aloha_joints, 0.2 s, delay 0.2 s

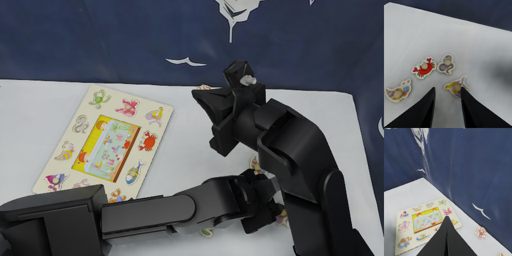R joints -18 9 16 -124 -37 15 64, 398 -22 289, 62 74 -26, 76 -64 -1, 0. L joints 34 -8 -79 97 35 10 -46, 306 -182 65, 24 -72 -65, -94 -33 2, 34. Camera 96 -21 747, 47 1 -88, 3 -100 0
[0.602, -0.145, -1.372, 1.699, 0.618, 0.176, -0.797, 0.34, -0.314, 0.161, 0.277, -2.156, -0.645, 0.263, 1.119, 0.00]

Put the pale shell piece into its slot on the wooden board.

[0.600, -0.091, -1.376, 1.612, 0.598, 0.158, -0.762, 0.35, -0.314, 0.161, 0.277, -2.156, -0.645, 0.263, 1.119, 0.00]
